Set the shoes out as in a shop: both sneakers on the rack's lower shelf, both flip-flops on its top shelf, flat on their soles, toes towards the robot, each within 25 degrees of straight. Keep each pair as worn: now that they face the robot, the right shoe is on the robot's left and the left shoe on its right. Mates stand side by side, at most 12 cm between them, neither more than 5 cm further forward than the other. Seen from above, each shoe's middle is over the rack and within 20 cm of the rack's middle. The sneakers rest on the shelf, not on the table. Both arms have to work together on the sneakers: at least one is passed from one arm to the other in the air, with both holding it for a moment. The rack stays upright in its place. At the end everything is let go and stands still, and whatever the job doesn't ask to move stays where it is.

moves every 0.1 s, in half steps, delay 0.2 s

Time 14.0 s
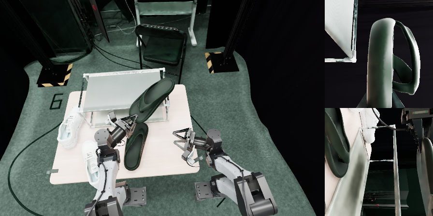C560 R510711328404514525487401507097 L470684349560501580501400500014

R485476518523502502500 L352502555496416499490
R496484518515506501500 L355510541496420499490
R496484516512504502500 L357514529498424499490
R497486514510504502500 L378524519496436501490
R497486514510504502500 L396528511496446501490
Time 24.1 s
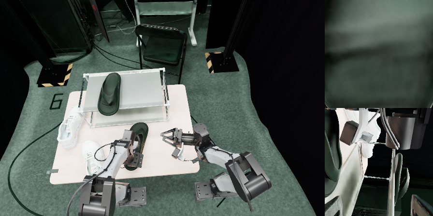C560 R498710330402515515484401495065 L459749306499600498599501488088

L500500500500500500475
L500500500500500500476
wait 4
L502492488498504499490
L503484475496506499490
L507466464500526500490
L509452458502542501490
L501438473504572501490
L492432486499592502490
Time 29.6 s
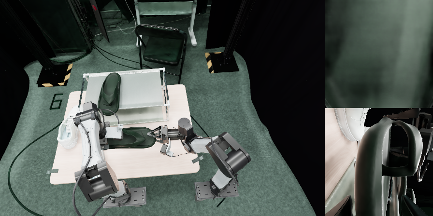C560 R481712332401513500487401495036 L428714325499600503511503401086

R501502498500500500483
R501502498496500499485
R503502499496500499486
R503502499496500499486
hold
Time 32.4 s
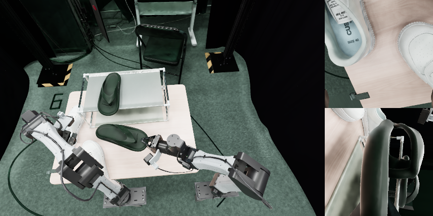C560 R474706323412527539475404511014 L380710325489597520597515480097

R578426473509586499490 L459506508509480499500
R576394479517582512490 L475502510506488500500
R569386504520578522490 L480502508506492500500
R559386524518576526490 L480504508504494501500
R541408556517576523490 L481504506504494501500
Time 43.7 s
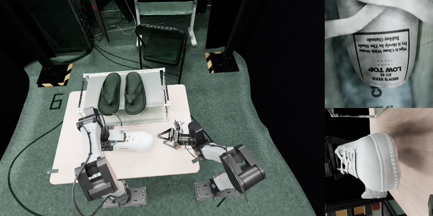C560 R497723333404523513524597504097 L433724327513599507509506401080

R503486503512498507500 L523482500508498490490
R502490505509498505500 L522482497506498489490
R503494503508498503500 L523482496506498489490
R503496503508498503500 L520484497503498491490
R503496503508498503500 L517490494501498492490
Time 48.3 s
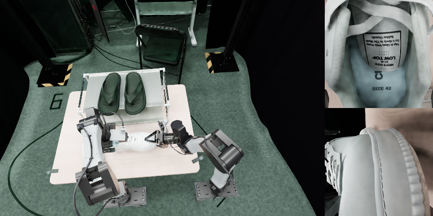C560 R479729333404527501527596507064 L436722327516598512509511401097

R497462503512496513490 L499494496
R496464501512496513490 L499486491500498500500
R496466501510496512490 L493460491508492503500
R498474499507498509490 L486436491515484505500
R500484500502498505490 L473412486523466508500
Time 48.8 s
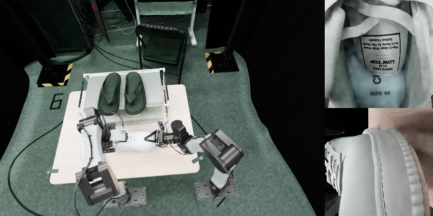C560 R478727333403524501524597510064 L436721326517598512509510401097

R502494501 L461404477525448507500
R498494518499520504490 L456422452521424501500
R493490536497542508490 L458442436515408495500
R493492536495568515490 L463472414505396487500
R495496530490584522490 L472498402499388480500
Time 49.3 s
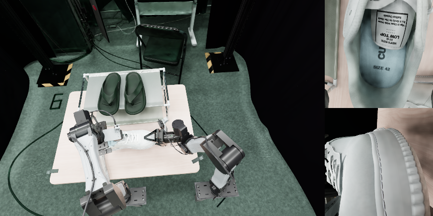C560 R478723334402519503519597512064 L431706322506595531533527410097

R511512506488592521490 L480520393494384476500
R527522495486598520490 L486526393494382476500
R553534489486602514490 L491526397497382480500
R573540486486604508490 L494528400499380480500
R591532491493602502490 L498528406502380484500
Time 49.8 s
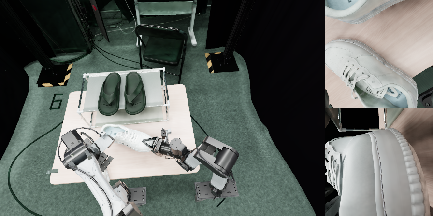C560 R476726327408515537516599499064 L429704303494594533585523452097

R602526490496600499490 L499530408504380484500
R598516495501588496490 L503528416507384488500
R591510497504574495490 L503530420508386490500
R574508506506558494490 L504526436508402495500
R560512509505544491490 L503524444507414498500
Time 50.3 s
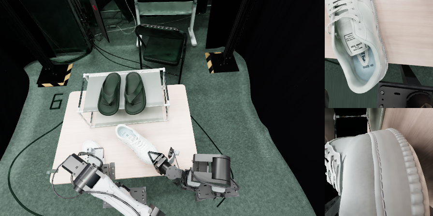C560 R484732315429518568513598487064 L433709287479593529596515522097

R552520515505534487490 L498518459504438501500
R545522516505526485490 L495514468501456503500
R541520517505522485490 L490508479499472502500
R537522516505520485490 L490504486497482503500
R537522516505520485490 L491502490497490503500
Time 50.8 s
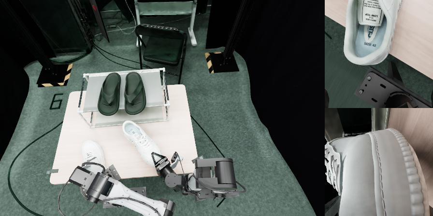C560 R487730314438516577508599486064 L435712280470592523579510561097

R537522516505518485490 L490502492497492503500
R535522515505518485490 L488502491496492505500
R529518513505516487490 L488502491496494505500
R520512509503512491490 L489502494496494505500
R512510507503508492490 L491500497499496504500
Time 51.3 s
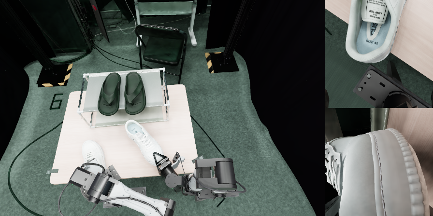C560 R490731315441517579510599486064 L435712280469593522576510564097

R507506505501504496490 L490498498
R504504501 L494498500
L496498501
hold
hold
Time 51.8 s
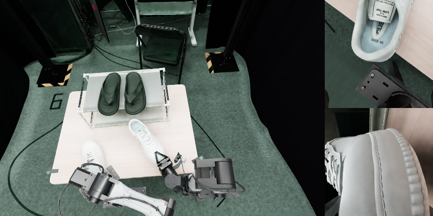C560 R492732316446518582513598487064 L434713279467592520574512567097

hold
L501500504
L501500504
hold
R493504512501506498490
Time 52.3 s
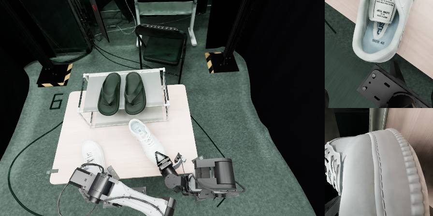C560 R492733316446518582513598487064 L434713279467592520574513566097

R491510524500512494490
R474512552500526494490
R462508575499536496490
R450504601499544497490
R449504611499546496490
R451504616500544494490
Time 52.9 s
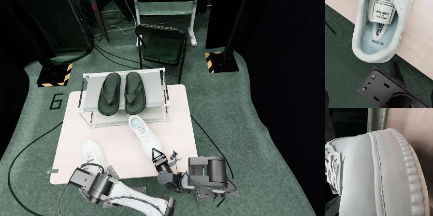C560 R487734323455519587514598486064 L434713279467592520575512566097

R454508615498542493490
R456508614498538493490
R456506614498536493490
R458502610499534496490
R459500606501530498490
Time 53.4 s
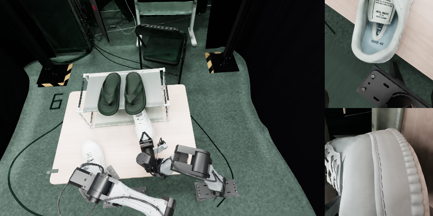C560 R474734346479519596509598483064 L434713279467592520575512566097

R470504587500524500490
R479510569501520503490
R494520540500514500490
R500526523499510497490
R504522512499506496490
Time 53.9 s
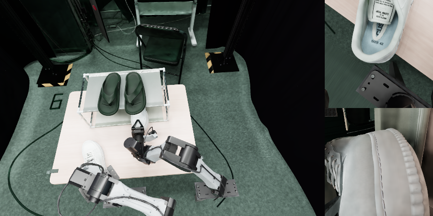C560 R465736363492518598503598482064 L434713279467592520574512566097

R504512512501506498490
R504500512502506501490
R504500512
R504500512501506498515
R502500511501506498515
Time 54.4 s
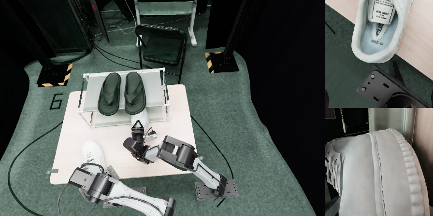C560 R465740364493519598504598482064 L434713279467592520574512566097

R502500511501506498513
R506514506496502492500
R509520503495500492500
R508514503496500492500
R504512501496500494500
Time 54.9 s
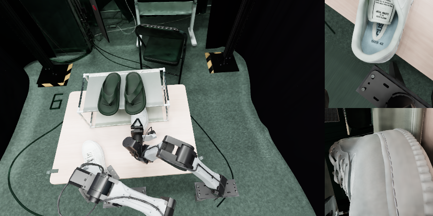C560 R465738365495516599501599484077 L434713279467592520574512566097

R501512498496498494500
R499510497498498495500
R498510495
R498508495
R498508495
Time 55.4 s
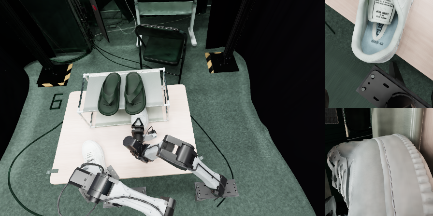C560 R466739366497517598503599483077 L434713279467592520574512566097

R497508497
R499508497
R499506497
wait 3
R500500489498496499500 L484506503501498504500
R501498481498494499500 L468514507501496509500
R501494458497490497500 L455542507501492504500
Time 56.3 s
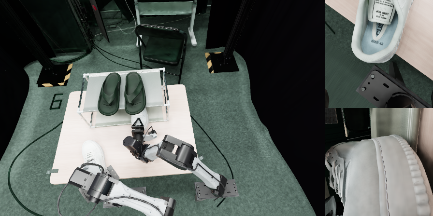C560 R466740366497517598504598483077 L434713279467592520574512566097

R501490432496484492500 L449564505499488502500
R499486416495480490500 L454578504497490497500
R497482416495480490500 L457578506498494495500
R495480437496484494500 L458564517498502495500
R499478457497488497500 L456554527496510494500
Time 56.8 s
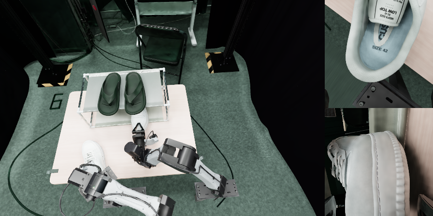C560 R467740357491519598507598482077 L429725280472594518574509567097

R499478478500494500500 L458540540496520492500
R500478489 L461532550495526492500
R498478493 L464524551495524492500
R498478493 L469516550495524492500
R496476492 L471502538497516497500
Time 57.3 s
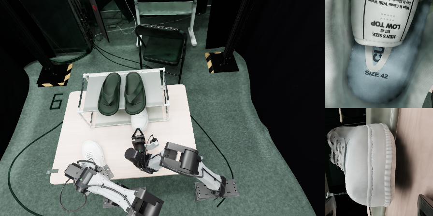C560 R467740351487521597512597481077 L424737286486598515581503559097

R498476493 L470490530499510502500
R496478494 L476482519502504505500
R497480497 L484484509502502505500
R497486501 L490484505
R499494502 L492486504
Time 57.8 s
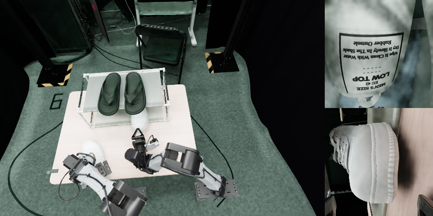C560 R467738350486520597512597481077 L422741291494599512586499551098

L492486504
L492486504
L493486502
L497490501
L501496498500500500460
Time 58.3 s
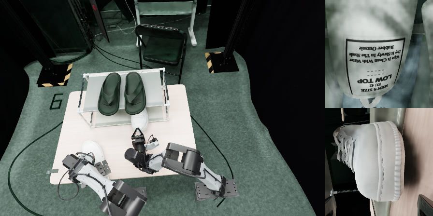C560 R467737350486520597511598482077 L421740292493599513586500551098

L503500497500500500460
L503500497500500500476
L503500497500500500475
L503500499500500500475
hold
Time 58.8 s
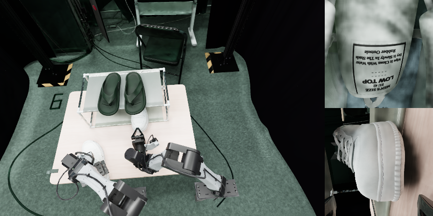C560 R467737350486520597511598482077 L420739292492599513586500551082

hold
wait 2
R495508490490482488500 L508494496498502499490
R492518480479466475500 L511486493
R508516460464442464507 L518470498500516500490
R522510446451424459507 L522454504501530503490
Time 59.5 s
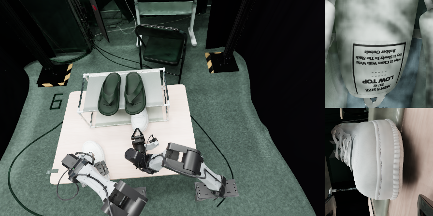C560 R466738349482523596514597480077 L421738291492599513586500551082

R555496424443410462511 L525440520503556503490
R575486404436400470508 L526432535505574504490
R594484381438396484511 L532440546504594499490
R602482365440396495507 L544450550504604495490
R607482352445400510500 L554462551503612491490
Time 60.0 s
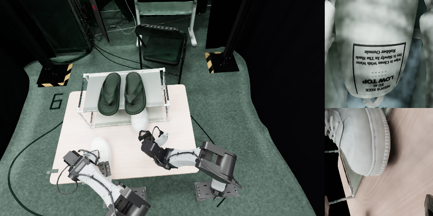C560 R477731339450551570541585467092 L426731291495599512597501526083

R609476346452406521500 L557464553504616489490
R607468347462418533500 L559466554508616490490
R604460350472428541500 L559466555510616491490
R585464371486444544500 L564470553512616490490
R569468393496460541500 L566472552510616489490
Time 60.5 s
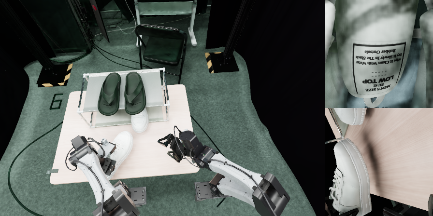C560 R502721320420553527545584468097 L433724298506599509590498456082

R544480425499472532500 L571476551511616487490
R529486451503482522500 L575478551511616487490
R511496470498486512500 L578480550512614485490
R502500477497488508500 L581482547512612485490
R495500483496490505500 L577484541510594484490
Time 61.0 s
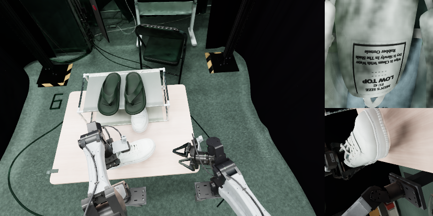C560 R515714308407533517529593477097 L441721307512599504536499407082

R495500490497492503500 L571486532508580484490
R496500492497494501500 L556488522505554485490
R498500495 L543488516503536486490
R498500495 L531490509501520485490
L525490507500510487490
